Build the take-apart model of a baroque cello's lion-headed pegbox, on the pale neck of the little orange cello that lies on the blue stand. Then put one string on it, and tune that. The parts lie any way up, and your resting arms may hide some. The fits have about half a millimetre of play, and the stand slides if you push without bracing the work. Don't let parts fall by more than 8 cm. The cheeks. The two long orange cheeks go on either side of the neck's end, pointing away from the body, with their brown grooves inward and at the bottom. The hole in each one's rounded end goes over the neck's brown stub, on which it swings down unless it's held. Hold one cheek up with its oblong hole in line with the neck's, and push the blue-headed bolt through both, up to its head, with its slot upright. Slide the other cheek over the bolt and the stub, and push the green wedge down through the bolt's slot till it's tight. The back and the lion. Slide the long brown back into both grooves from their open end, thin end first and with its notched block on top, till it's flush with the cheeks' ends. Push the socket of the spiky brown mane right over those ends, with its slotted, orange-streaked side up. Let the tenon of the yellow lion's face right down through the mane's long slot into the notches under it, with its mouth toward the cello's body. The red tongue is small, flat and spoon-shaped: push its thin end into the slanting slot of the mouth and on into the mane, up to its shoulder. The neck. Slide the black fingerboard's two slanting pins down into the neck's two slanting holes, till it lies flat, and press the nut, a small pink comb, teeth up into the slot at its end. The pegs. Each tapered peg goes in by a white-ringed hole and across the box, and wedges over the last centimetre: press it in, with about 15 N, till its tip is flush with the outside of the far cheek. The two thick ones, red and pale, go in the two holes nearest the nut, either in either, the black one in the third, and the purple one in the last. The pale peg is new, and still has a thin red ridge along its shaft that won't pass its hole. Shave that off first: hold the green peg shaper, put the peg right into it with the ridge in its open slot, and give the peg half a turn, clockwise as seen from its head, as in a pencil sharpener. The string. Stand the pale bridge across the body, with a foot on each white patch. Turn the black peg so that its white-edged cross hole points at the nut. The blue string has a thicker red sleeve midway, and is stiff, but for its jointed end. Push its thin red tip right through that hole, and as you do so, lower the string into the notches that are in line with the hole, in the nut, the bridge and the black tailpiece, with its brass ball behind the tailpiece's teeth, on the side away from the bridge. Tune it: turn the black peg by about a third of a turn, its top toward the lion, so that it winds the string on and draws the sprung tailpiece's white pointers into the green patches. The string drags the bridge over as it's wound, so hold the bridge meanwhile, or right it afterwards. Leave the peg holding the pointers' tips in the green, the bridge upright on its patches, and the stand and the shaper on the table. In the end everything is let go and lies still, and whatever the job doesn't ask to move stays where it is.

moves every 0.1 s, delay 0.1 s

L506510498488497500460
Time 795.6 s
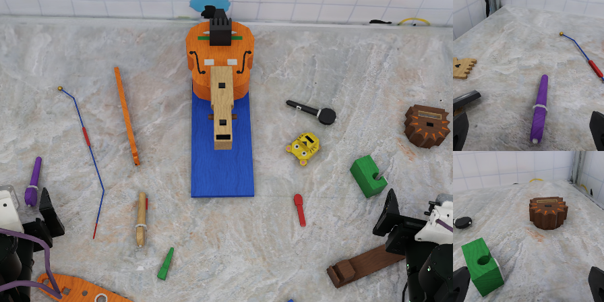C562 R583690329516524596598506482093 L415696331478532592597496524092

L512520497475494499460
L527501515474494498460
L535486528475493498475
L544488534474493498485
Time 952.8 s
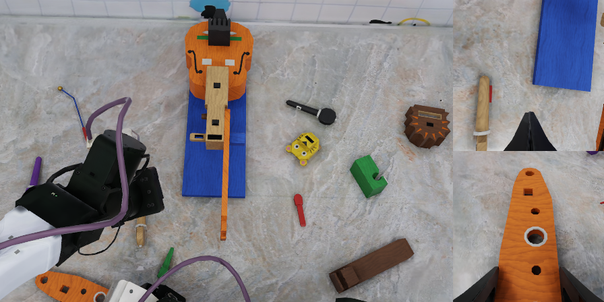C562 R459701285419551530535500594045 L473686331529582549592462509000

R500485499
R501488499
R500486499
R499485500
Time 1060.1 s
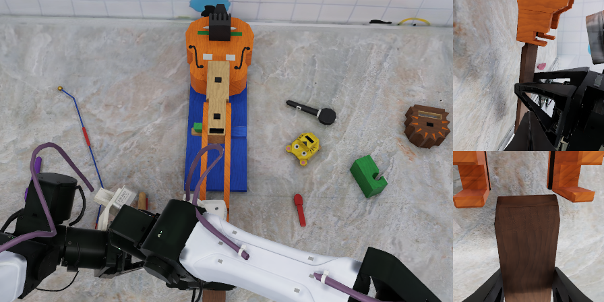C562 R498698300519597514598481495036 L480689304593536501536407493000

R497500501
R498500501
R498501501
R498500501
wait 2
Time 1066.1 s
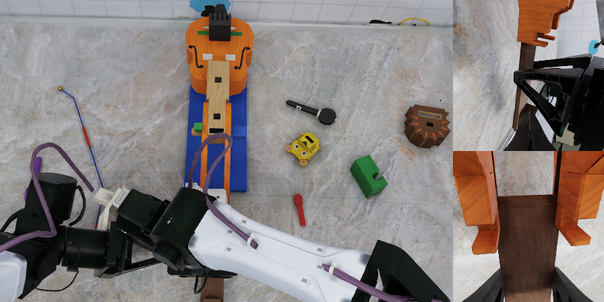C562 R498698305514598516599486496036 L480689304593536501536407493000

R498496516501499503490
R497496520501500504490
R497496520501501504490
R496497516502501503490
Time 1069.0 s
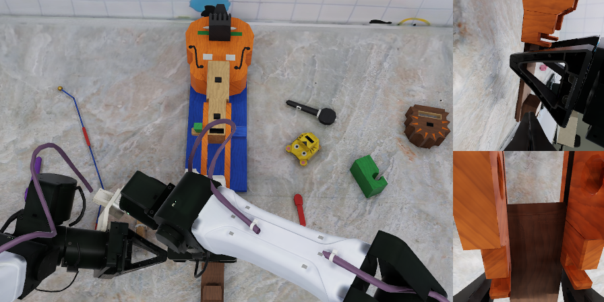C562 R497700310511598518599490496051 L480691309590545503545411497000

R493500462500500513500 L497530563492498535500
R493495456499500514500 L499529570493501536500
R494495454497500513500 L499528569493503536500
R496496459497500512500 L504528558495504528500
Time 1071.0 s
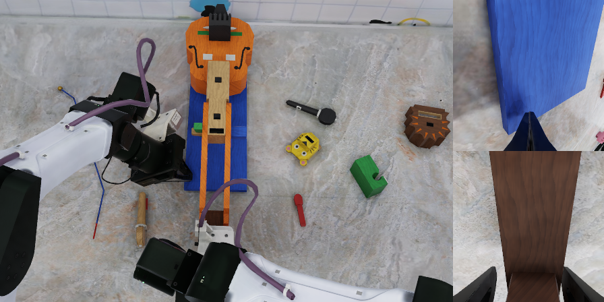C562 R496701291495599516600505498051 L488705345562578499578438497000

hold
hold
hold
hold
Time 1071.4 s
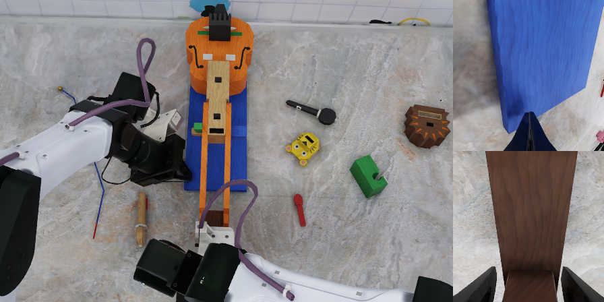C562 R497701291496599516600504498051 L488705345562578499578438497000

hold
R500500501500500500460 L501502501
R500500501500500500460 L501505502501500500500
R500500501500500500465 L500507501
R500500501500500500465 L499509500500499501500
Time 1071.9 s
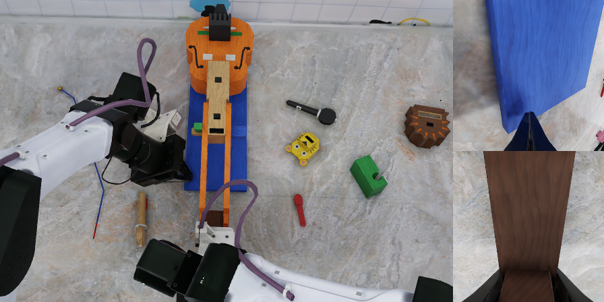C562 R497701291496599516600504498036 L488705345562578499578438497000

R500500501500500500465 L494516496498499504500
L490522492496498506500
L482534485492498511500
L475543477489497515500
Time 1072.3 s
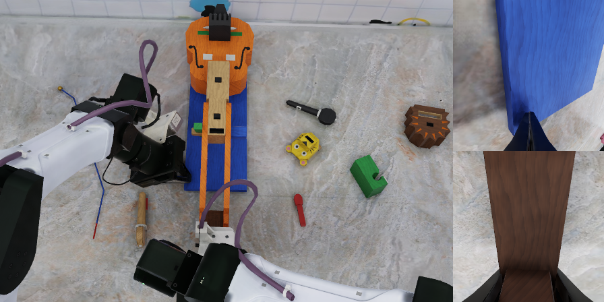C562 R497701291496599516600504498036 L487707345560580499580440498000

L467554468485497520500
L458566458481497526500
L454574452478497528500
L449580446475497530500
L450580446476497530500
L450578447476497530500
L450578447476497530500
L450578447476497530500
L450578447476497530500
L450577447476497530500
L450578447476497530500
L450578447476497530500
R499499503 L450578448476497530500
R499498506501500500490 L450578447476497530500
R499497509502501500490 L450577448476497530500
R498497511 L450577448476497530500
R498496511 L450577448476497530500
R498496513503501501490 L451576448477497530500
R497495516504501501490 L450576448477497530500
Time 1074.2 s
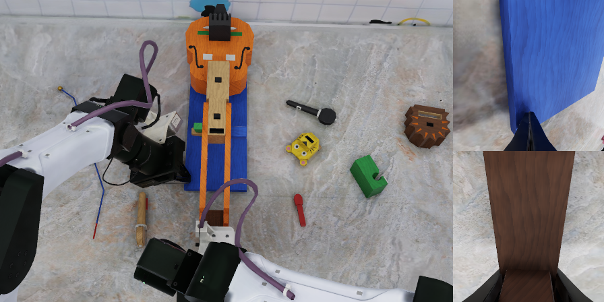C562 R497701291496599516600504499036 L487707345560580499580440498000

R497495518505501501490 L450577448476497530500
R497494520505502502490 L450578447476497530500
R497494522505502501490 L450578447476497530500
R497494524505502501490 L450577448477497530500
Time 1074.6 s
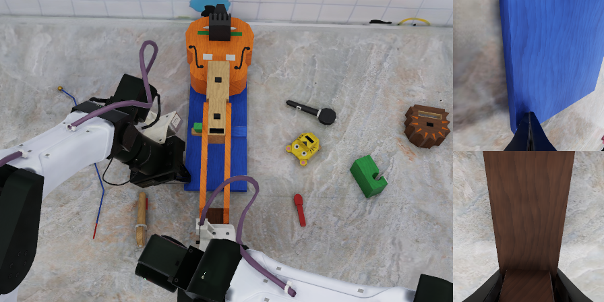C562 R497701293496599515600505499036 L487707345560580499580440498000

R497495522505502501490 L450577447476497530500
R497496523506502501490 L450578447476497530500
R497497524506502501490 L450578447476497530500
R496497524506502500490 L450578447476497530500
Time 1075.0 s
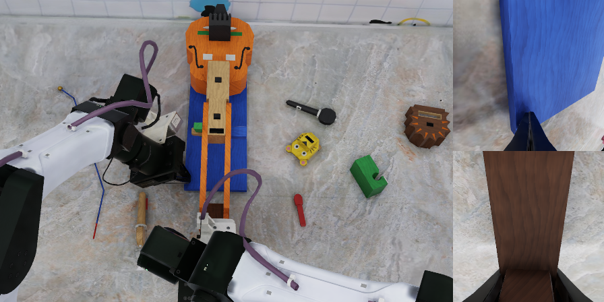C562 R497700294495599515600505499036 L487707345560580499580440498000

R496496525506502500490 L450577447476497530500
R496496526506502500490 L450578447476497530500
R496497524506502500490 L450578447476497530500
R497498524506501500490 L450578447476497530500
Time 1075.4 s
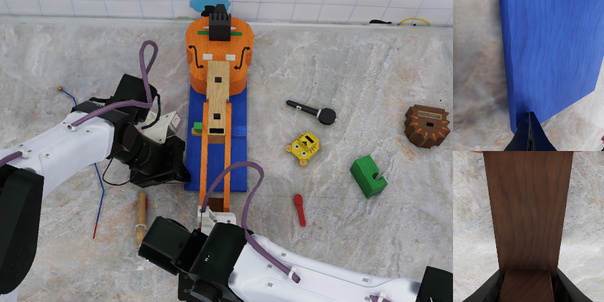C562 R497699297494599515600506498036 L487707345560580499580440498000

R497498524506501500490 L450578448476497530500
R497498524506501500490 L450578447476497530500
R497498524506502500490 L450577448476497530500
R497499525506502499490 L450577448477497530500
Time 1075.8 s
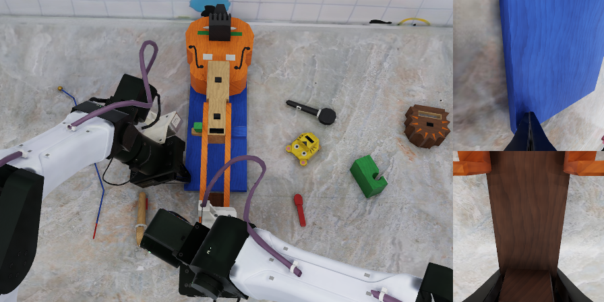C562 R497698298494599515600506499036 L487707345560580499580440498000

R497499524506502499490 L450577447476497530500
R497499525506502499490 L450577447476497530500
R497500525506501499490 L450578447476497530500
R497500524506501499490 L450578447476497530500
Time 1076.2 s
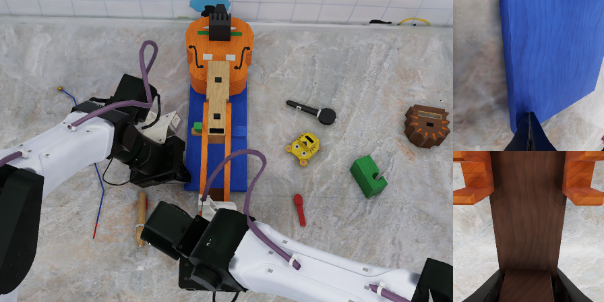C562 R497698300494599515600506498036 L487707345560580499580440498000

R497499524506501500490 L450578447476497530500
R496498524506501500490 L450578448476497530500
R496498523506501500490 L450578447476497530500
R496497524506502500490 L450577447476497530500
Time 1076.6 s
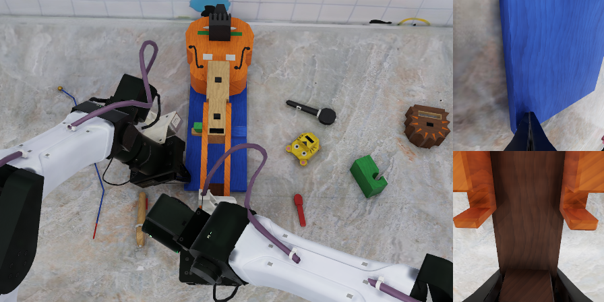C562 R497698303494599515600506498036 L487707345560580499580440498000

R497497525506501500490 L451577448477497530500
R497497524506501500490 L450577448476497530500
R497498525506501500490 L450578447476497530500
R497498526506502500490 L450578447476497530500
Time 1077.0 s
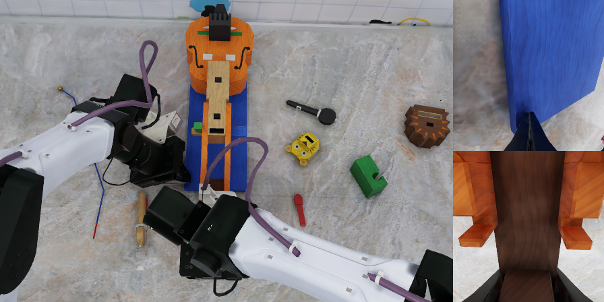C562 R497697304494599515600506499036 L487707345560580499580440498000

R497498525506502500490 L450577448477497530500
R497500523505501499490 L450577448476497530500
R498501520504501499490 L450578447476497530500
R498502516503500498490 L450578447476497530500
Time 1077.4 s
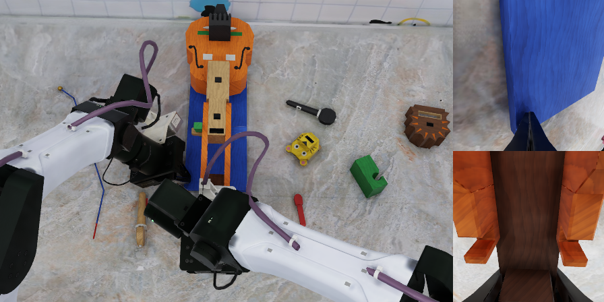C562 R497697307494599515600506498036 L487707345560580499580440498000

R498503510502500498490 L450577448476497530500
R497504507501499498490 L450577448476497530500
R498504507 L450577447476497530500
R497504507 L450576448477497530500
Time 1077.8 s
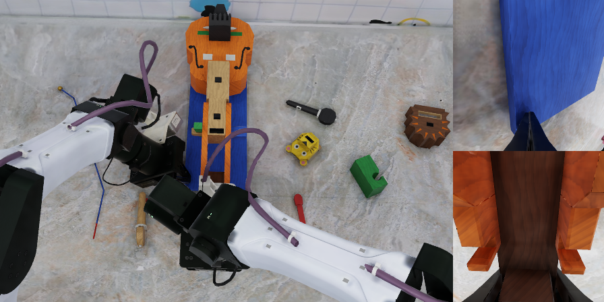C562 R497697307495599515600505499036 L487707345560580499580440498000

R497504507 L450577448476497530500
R497504507 L450578447476497530500
R497504507 L450578447476497530500
R497504508 L450577448477497530500
R498504507 L450578447476497530500
R497504507 L450578447476497530500
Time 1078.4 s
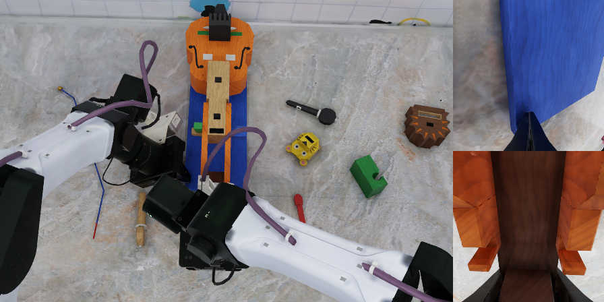C562 R497697307496599515600504499036 L487707345560580499580440498000

R497504506 L450578447476497530500
R497503505 L450578448476497530500
R498502503 L450578447476497530500
R498502502 L450577448476497530500
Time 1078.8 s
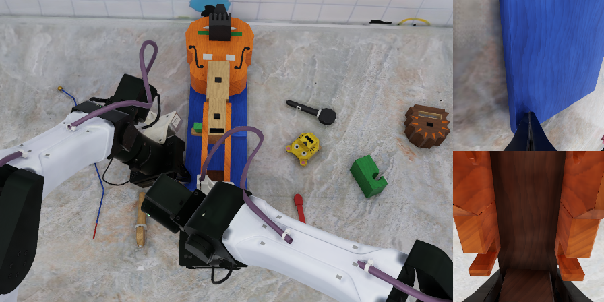C562 R497698308498599515600503499036 L487707345560580499580440498000

R498501502 L450577448477497530500
R499500497499500501490 L450577448476497530500
R500498492498499500490 L450577448476497530500
R500498493498499501514 L450578447476497530500
R499498494499499501514 L450577448477497530500
R499498493499499501513 L450577448476497530500
R501498493 L450578447476497530500
R508487487496501498500 L450578447476497530500
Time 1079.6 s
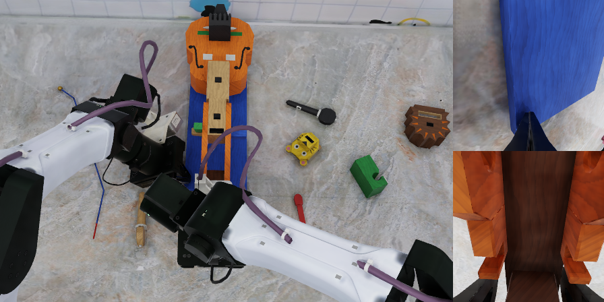C562 R496697308496599517600504501048 L487707345560580499580440498000

R513476482495502495500 L450576448477497530500
R512462482496502496500 L450577447476497530500
R512452481497502497500 L450578447476497530500
R509449486503505499500 L450578447476497530500
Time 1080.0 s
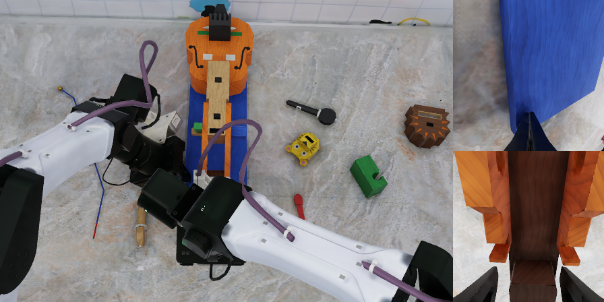C562 R496692308497599516600503501048 L487707345560580499580440498000

R507447490509508501500 L450578447476497530500
R501459480524509504500 L450578447476497530500
R497473470536510505500 L450578447476497530500
R498500464538508504500 L450578447476497530500
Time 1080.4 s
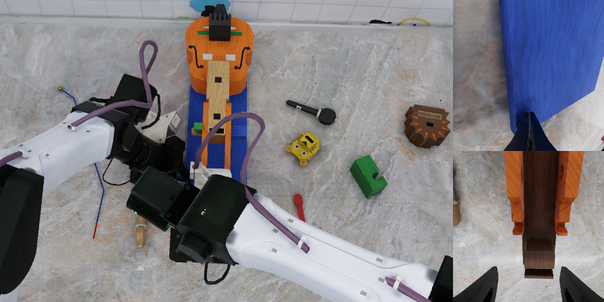C562 R495682303497595531600503499048 L487707345560580499580440498000

R497519472537507505500 L450578447476497530500
R500529494528506504500 L450578447476497530500
R504530508521505503500 L450577448476497530500
R505516519514506503477 L450577447476497530500
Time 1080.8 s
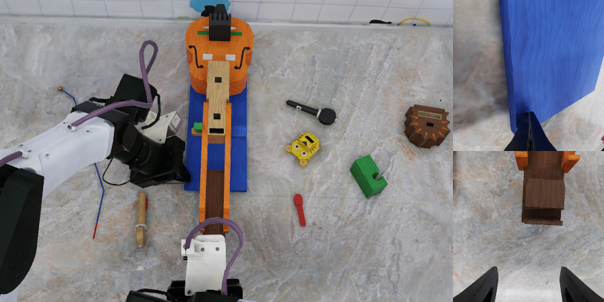C562 R495694294498583555600500503043 L487707345560580499580440498000

R509511520508505500477 L450577447476497530500
R510503516505505500488 L450577448476497530500
R510499511504504499500 L450578447476497530500
R510500504503502498500 L450577448476497530500
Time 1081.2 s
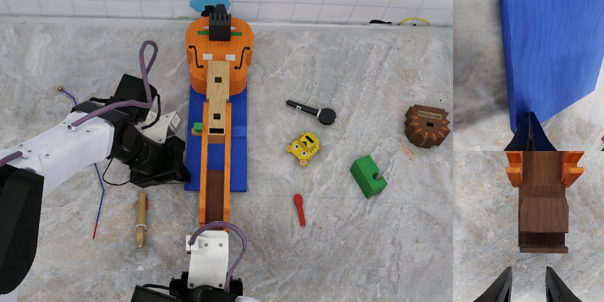C562 R495696299498581558600503499026 L487707345560580499580440498000

R509501500503501497500 L450577448476497530500
R509501500503501497500 L450577448476497530500
R510501500503501497500 L450577448477497530500
R509501499502501498500 L450576448477497530500
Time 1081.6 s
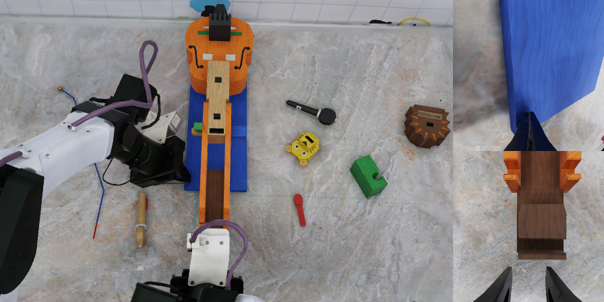C562 R496696299500581559600501499026 L487707345560580499580440498000

R506499499 L450577448476497530500
R502497499 L450578447476497530500
R500496499 L450578447476497530500
R500496499 L450577448477497530500
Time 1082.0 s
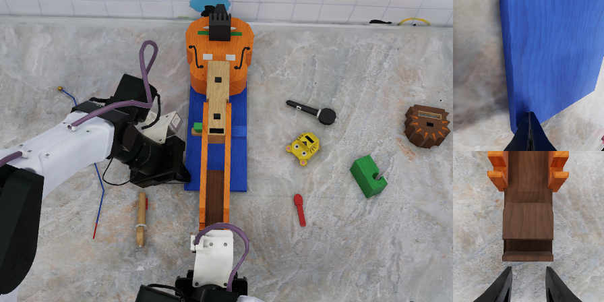C562 R497697299501580560600499499026 L487707345560580499580440498000

R500496500 L450578447476497530500
R500496500 L450578447476497530500
R499496500 L450578447476497530500
R499497499 L450577448476497530500
R499497499 L450577447476497530500
L450577447476497530500
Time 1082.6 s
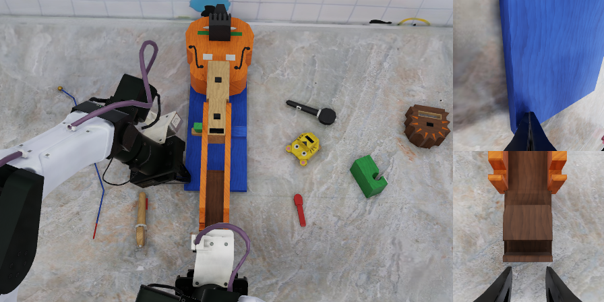C562 R497696299501580560600501498026 L487707345560580499580440498000

L450577448476497530500
L450578447476497530500
L450578447476497530500
R500500503 L450577448476497530500
R500499506 L450578447476497530500
R500499506 L450577448476497530500
R499498508 L450577448477497530500
R499498511 L450577448477497530500
R499497511 L450577448476497530500
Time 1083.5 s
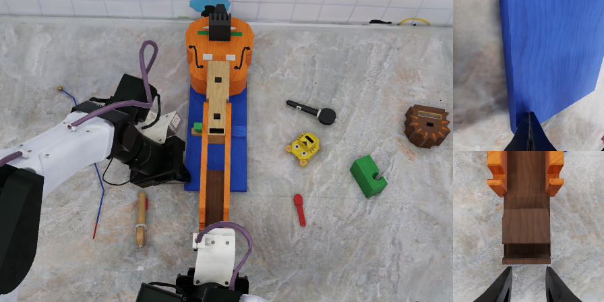C562 R498696301502580560600500497026 L487707345560580499580440498000

R497497511 L450578447476497530500
R495496511 L450578447476497530500
R494496510 L450577448476497530500
R493495511 L450578447476497530500
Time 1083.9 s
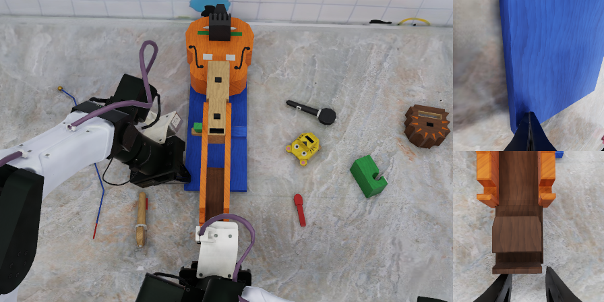C562 R499696303503580560600499497026 L487707345560580499580440498000

R492494512 L450577448476497530500
R492494512 L450577448477497530500
R490494512 L450577448476497530500
R489493512 L450577447476497530500
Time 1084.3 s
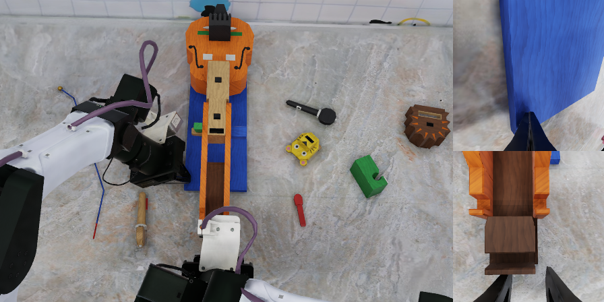C562 R500696305504580560600498496026 L487707345560580499580440498000

R489493512500498502500 L450578447476497530500
R489494512499498502500 L450577448477497530500
R489495512499498502500 L450577447476497530500
R489496512499498502500 L450578447476497530500
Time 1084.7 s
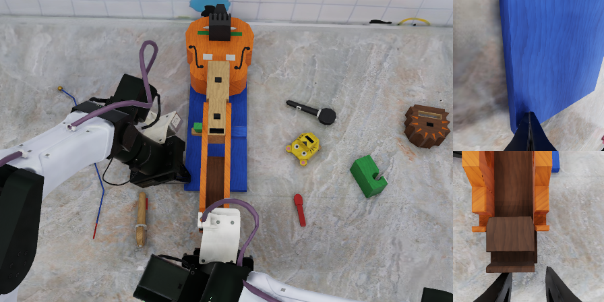C562 R500694307503579561600499496026 L487707345560580499580440498000

R490497512499497502500 L450578447476497530500
R490498512499497502500 L450578447476497530500
R489498512499497502500 L450577448476497530500
R489498512498497502500 L450578447476497530500
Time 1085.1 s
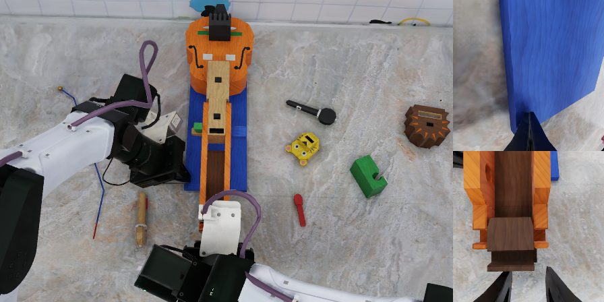C562 R500693310503579561600499496026 L487707345560580499580440498000

R488497512498497502500 L450577448476497530500
R488498512498498502500 L450577448476497530500
R488500509499498502500 L450577448476497530500
R489502506498497501500 L450577448477497530500
